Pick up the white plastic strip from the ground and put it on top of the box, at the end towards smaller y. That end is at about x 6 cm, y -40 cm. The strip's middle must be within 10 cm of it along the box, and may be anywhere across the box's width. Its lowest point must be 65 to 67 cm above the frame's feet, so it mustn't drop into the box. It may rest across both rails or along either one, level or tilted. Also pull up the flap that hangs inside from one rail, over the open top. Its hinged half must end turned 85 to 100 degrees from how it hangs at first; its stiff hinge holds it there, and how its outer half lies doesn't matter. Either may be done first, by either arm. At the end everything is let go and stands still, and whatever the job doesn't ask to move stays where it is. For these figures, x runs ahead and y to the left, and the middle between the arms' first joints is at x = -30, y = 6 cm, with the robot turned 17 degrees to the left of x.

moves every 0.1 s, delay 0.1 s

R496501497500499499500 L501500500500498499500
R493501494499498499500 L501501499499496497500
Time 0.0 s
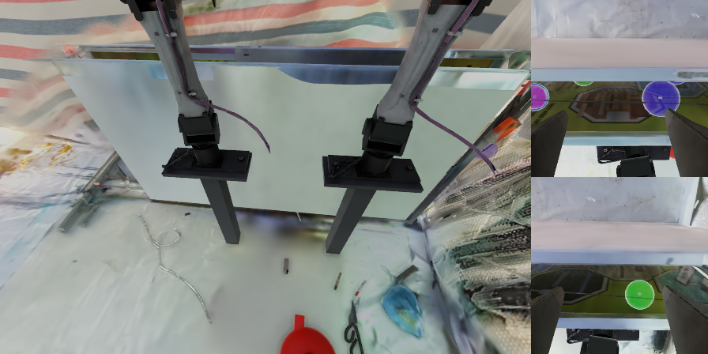C549 R581532413505587549600500490087 L456533426505588547599501489087

R484503485498495497500 L503502498499490493487
R474502478498492496500 L505503497498485490487
R462504465498489494500 L508504496497480486480
R457504457498487493500 L509503495497476483487
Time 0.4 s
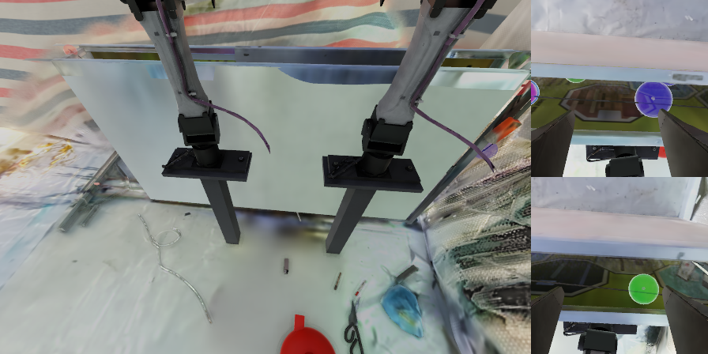C549 R573534408503589545600497500087 L457534425505589545600494500070

R452509448498484492500 L509504494497474482480
R451513444498482491500 L510504493498473481487
R454521440497480491500 L510502493499473481481
R459525440498479491500 L510500495500472481488
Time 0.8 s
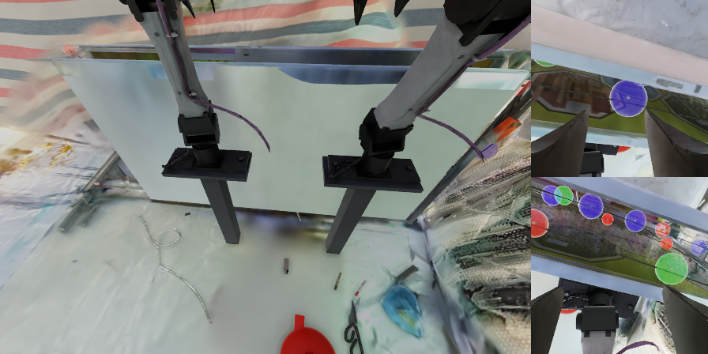C549 R554539390498592540595489530087 L459538423509591541594479526046

R465534443499478491500 L510501496500473481481
R469541446500478491500 L510503496499473481488
R473549451502478491500 L511505496499473481482
R475554456503479491500 L511505496499472481489
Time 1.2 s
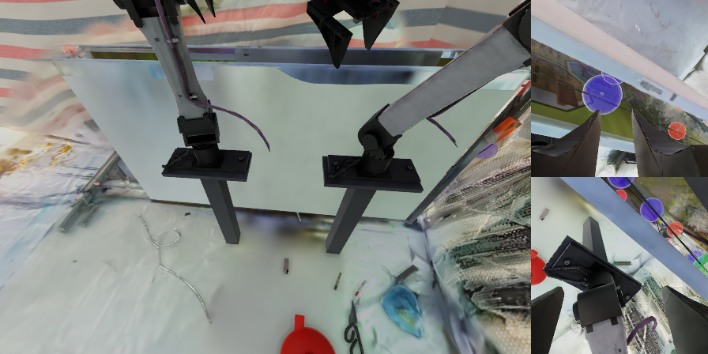C549 R542551372496594535577481560087 L461541422513590541582467547025

R476557461505480493500 L510506496499472481486
R477558463506481493500 L509506496499472481492
R478559466508481493500 L509508497499472481493
R478561469508480493500 L510508497499472481500
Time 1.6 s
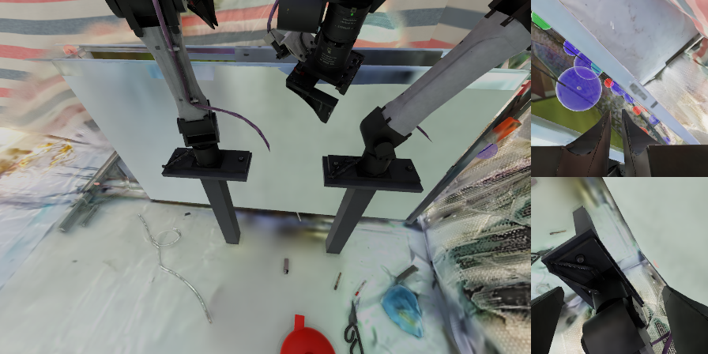C549 R531574355494593536547471583087 L464546420517589542557456570007

R481562473509480493500 L510509497498472481500
R483561476509480493500 L509510497498472481500
R486562480510479492500 L508509498498474482495
R488563483510478491500 L507509498498476483495
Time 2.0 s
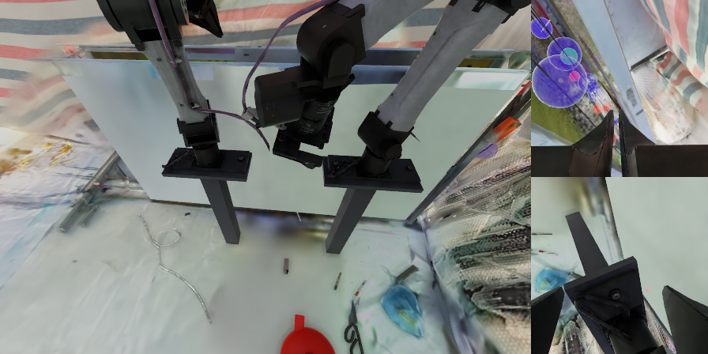C549 R524594346491591540525463590087 L467550418520588544532452582002

R492563489510477490500 L505505499499481486500
R494562493510476490500 L504502500500485489500
R497562498510476490500 L502498501501491493500
R499562501510475489500 L501496502501494496500
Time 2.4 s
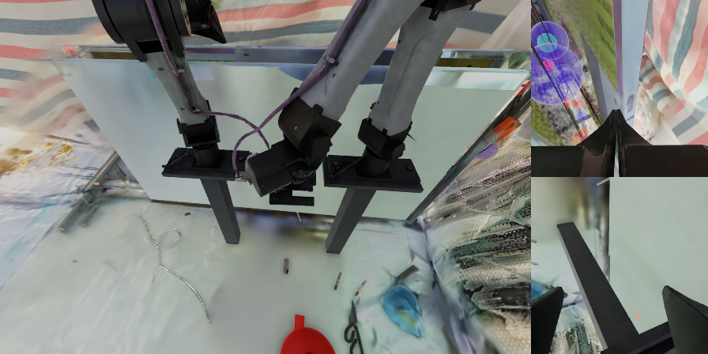C549 R518620339488589544499456590087 L468554417522587545510452587000

R502561505511475489500 L500495502502497497500
R504560508510474489500 L500496502502498498500
R506558511510474489500 L500496501
R507557513510474488500 L500496501
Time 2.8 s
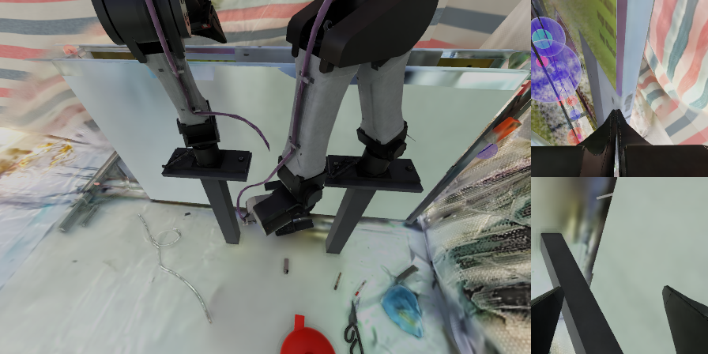C549 R517640339485588546477452585087 L469554418523586545508452588000

R508555515509474488500 L500497501
R505555514508475490500 L500498501
R501554513506475491500
R502554514506475491500
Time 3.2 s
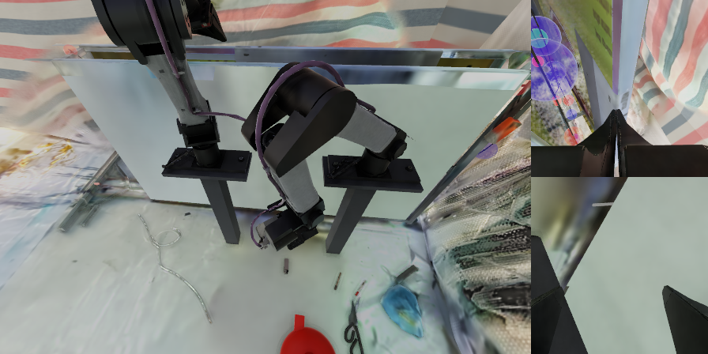C549 R520661343483587547454451574087 L469553418523585547506451587000

R504552517506475491500
R504552518505475492500
R506550520505476491500
R506549521505476491500
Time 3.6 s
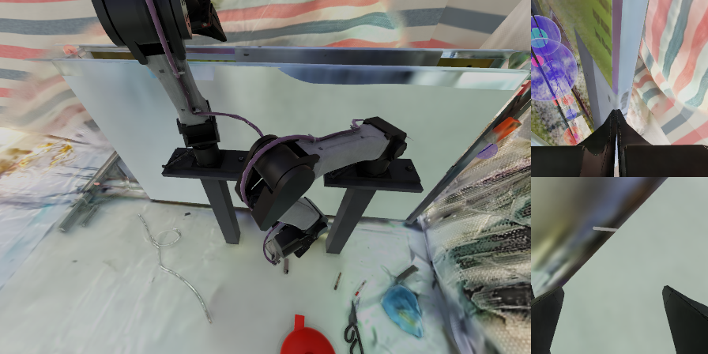C549 R522683348476587543433453557087 L469553418523585547506451587000

R505546521504478491500
R505544519503479491500
R505540518502480491500
R504538516500481492500
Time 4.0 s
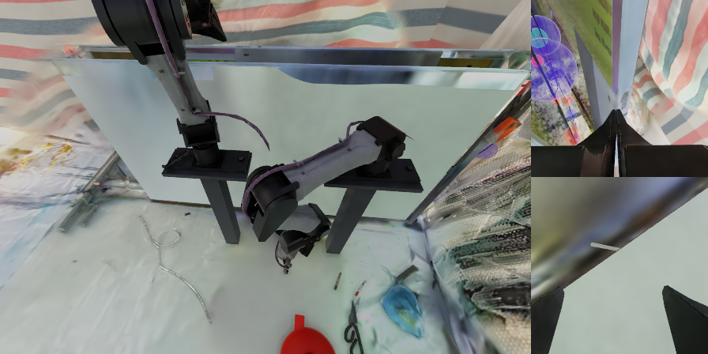C549 R524698355474588540421457543087 L469553418523585547506451587000

R504534515500482492500
R503532514500483492500
R501528512499484493500
R500525510499485493500
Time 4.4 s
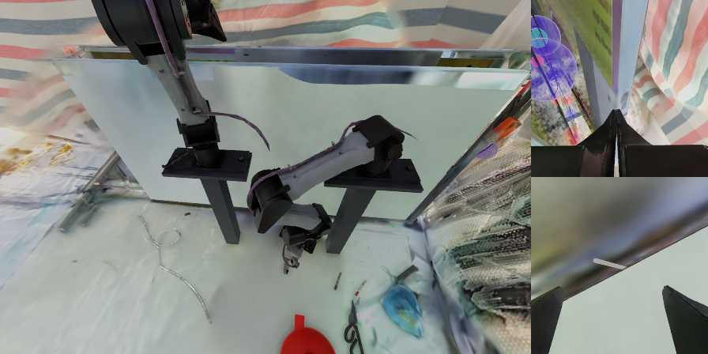C549 R526708360474589537414461534087 L469553418523585547506451587000

R499520508499487494500
R498518506498488495500
R497513504498490497500
R497511502498492498500
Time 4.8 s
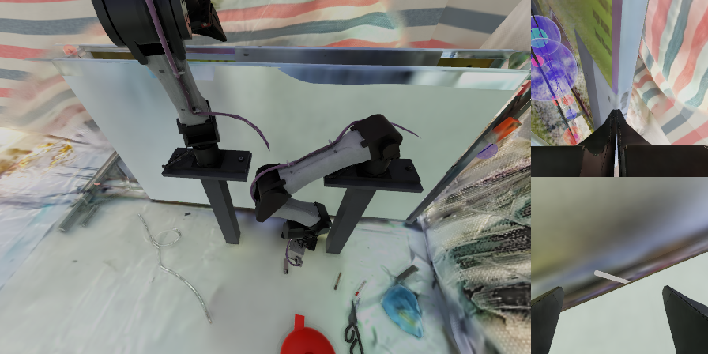C549 R527714363475591534410466526087 L469553418523585547506451587000

R497507500498494498500
R497505499498496499500
R497503498499497500500
R497503498
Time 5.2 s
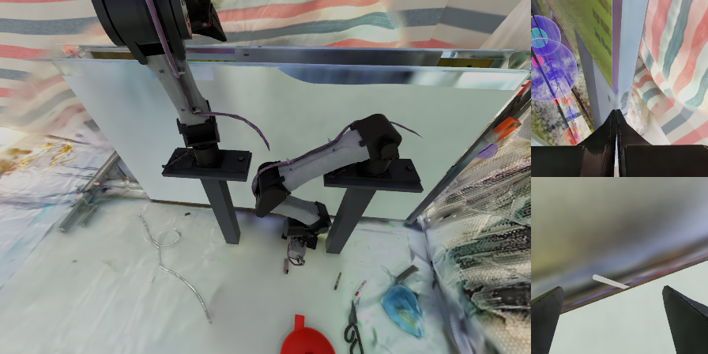C549 R527715364476591533408468521087 L469553418523585547506451587000

R498503498
R499503498
R499502498
hold
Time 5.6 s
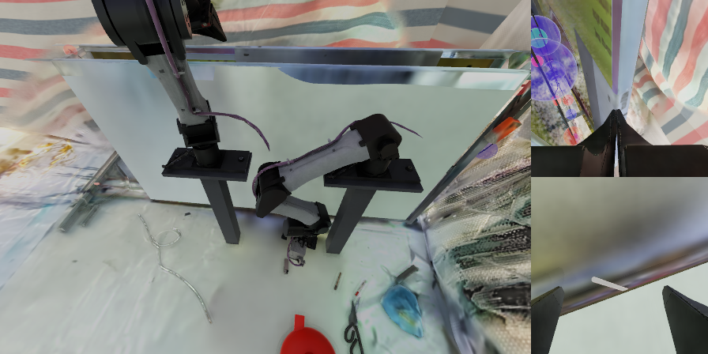C549 R526716364475591532408468521087 L469553418523585547506451587000

hold
hold
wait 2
R501500503500499499500 L500503500500499499500
R501501505500498497500 L500506500501498498500
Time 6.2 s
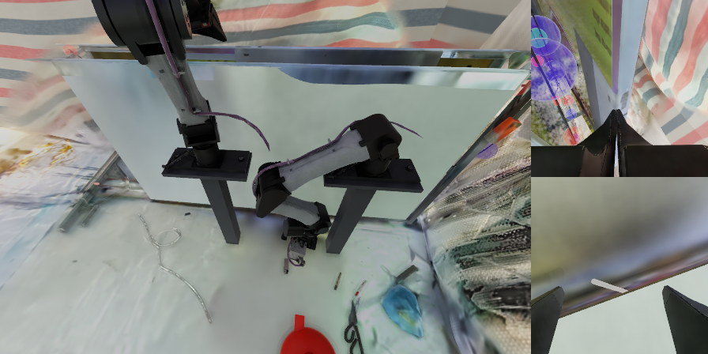C549 R526716364475591532408468520087 L469553418523585547506451587000

R504502511500495494484 L501514500498496497500
R506504516499491491484 L503520500496496495500
R508506519499487488469 L504524501492497496500
R508507519498482487477 L505525501489498498500
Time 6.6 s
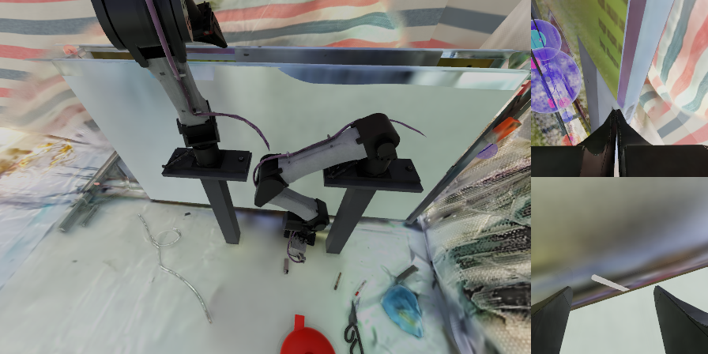C549 R528717369480593530405474518062 L468559418523586546501453588000

R507509516498481486466 L505524504489500499500
R508510513497481486478 L505525504490501501500
R504511508498483488488 L504523506496501499500
R502510506499486489500 L504520507501501498500
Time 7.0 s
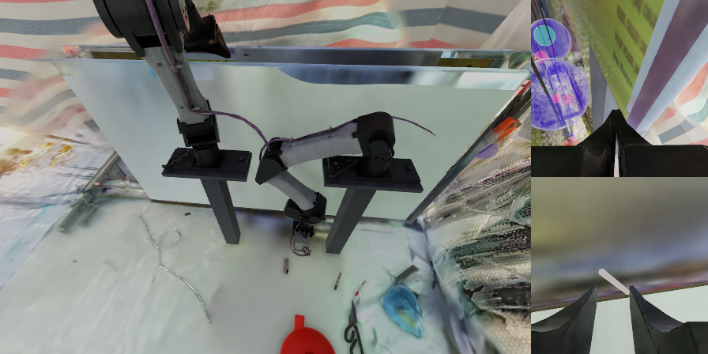C549 R531720374488596526401486508028 L470565420525589539500460592000

R500509503499490490500 L504517507507500494500
R502508502500493491500 L506513507511499490500
R500506503501496493500 L507507504513499488500
R500504503501497494500 L508502503513499488500
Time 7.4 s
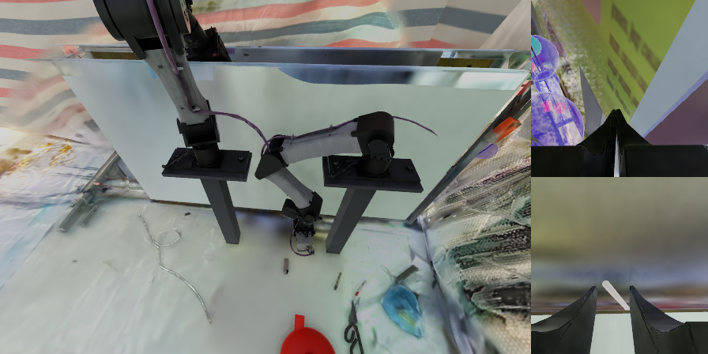C549 R531723374495597524400496497028 L470571423528583548498451587000

R502502502501499495500 L508500502510500489500
R502499502501499497500 L507499500506500491500
R501498503 L506499499503501493500
R501498502 L505498499501501495500
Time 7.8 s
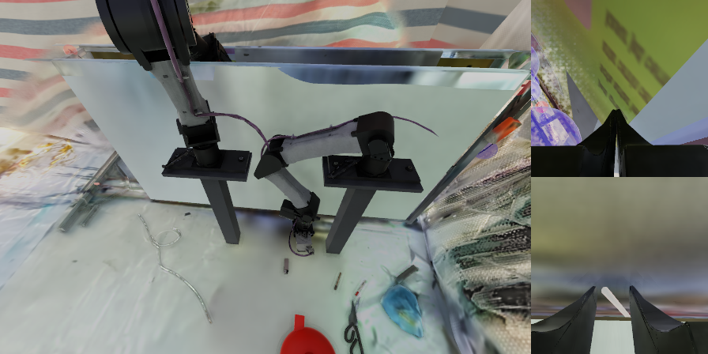C549 R531724375498597523400499496028 L470572425533575558491442581000

R501498502 L504498500501501497500
R501498502 L503498500
R500498502 L503498499
R499498502 L502499499
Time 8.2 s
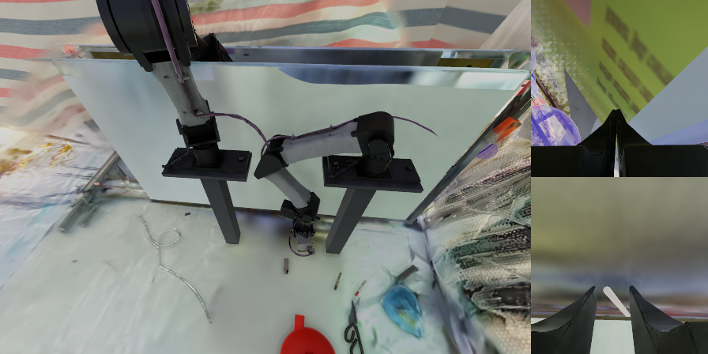C549 R531724375499597523400500496028 L471572425535573558490441580000

R499499501
R498499501
R498499501
R498499501
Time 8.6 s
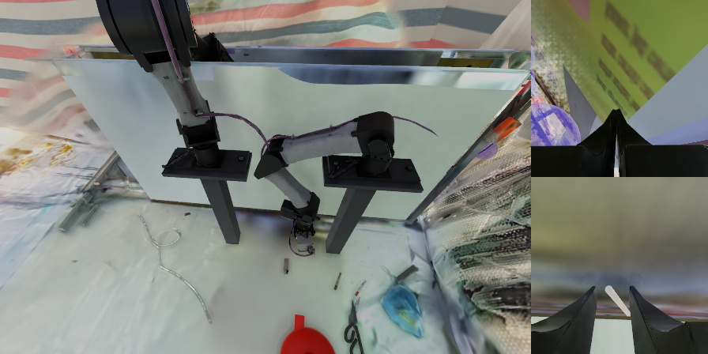C549 R532724375500597524400501495028 L472572424536573558490441580000

R497499501
R498499501
R498499500
R498499500500500500483 L503500500
R498499500500500500483 L506500500
R499499501501501501480 L508500500
R500500500500501500489 L509500500
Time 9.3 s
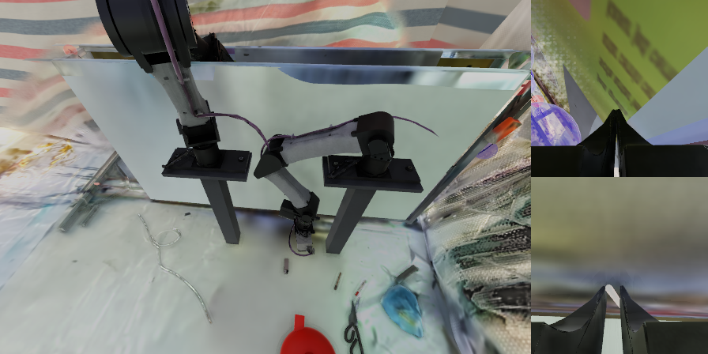C549 R531724375500597524400501495008 L472572424537572558489441580000

R501500500500501500496 L508501500
L507501499
L508501498498501501500
L508501496496502501500
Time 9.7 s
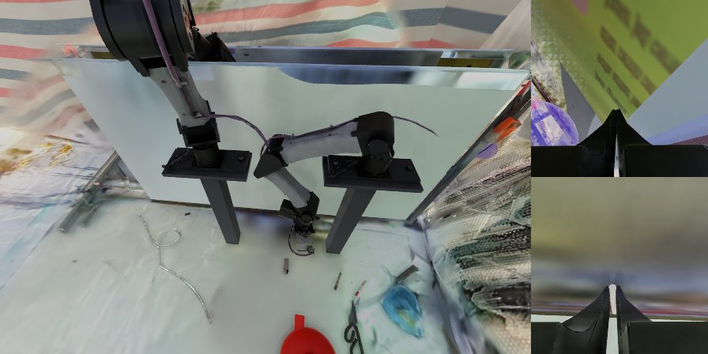C549 R531724375500597524400501495005 L473572425534573559489441580000

R501500496 L508501493493505503500
R501499493 L508499491490508504500
R501499486 L508494492489511506500
R503498480 L508492491489513508500
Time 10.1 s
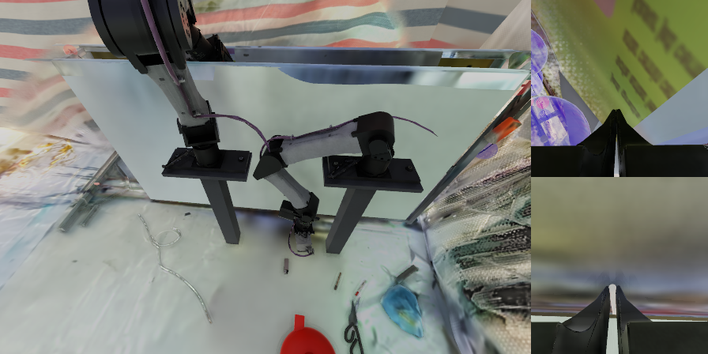C549 R530724374499597524400500495005 L473573421531581549491451587000

R505498472500503499496 L508490491492514508500
R507498467500505499496 L507488491494513507500
R506498462501507501496 L508487493496511505500
R505498459501509502496 L508487495497510503500
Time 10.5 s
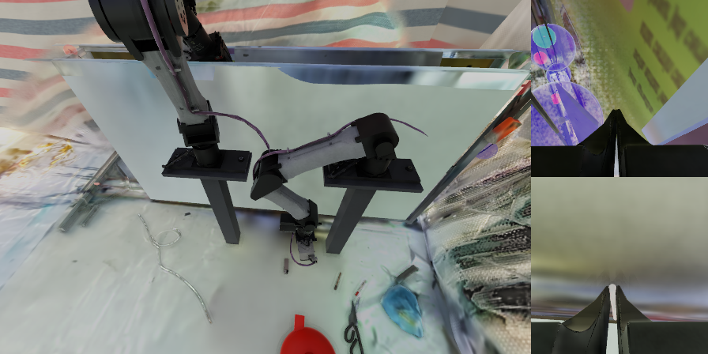C549 R531724363501597524401504490005 L472572418527589537501461592000

R505499458501511503496 L508489498499508501500
R502500458500513504496 L509490501501507500500
R496502459499513506496 L505491502502506499500
R492503459498512506496 L500491503502506499500
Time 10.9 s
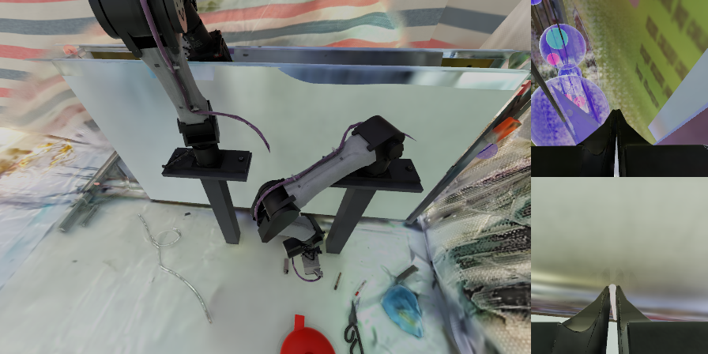C549 R534722351503596528400505492005 L472572417526590534505463593000

R491504462497510505496 L497491503502505499500
R493504465496509504496 L494491504502505498500
R495504470496507503496 L495491505502504499500
R497504473497505502496 L497491506502503500500
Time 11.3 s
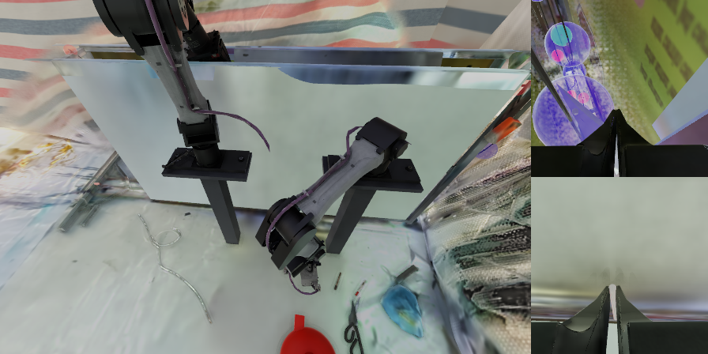C549 R533722343501596528400502498005 L471572416528590532506465593000

R497504477497504502496 L499491505503503501500
R496504479497503502496 L499491506503502501500
R495503484497503501496 L498492505502502501500
R495503487497502501496 L498492505502502501500
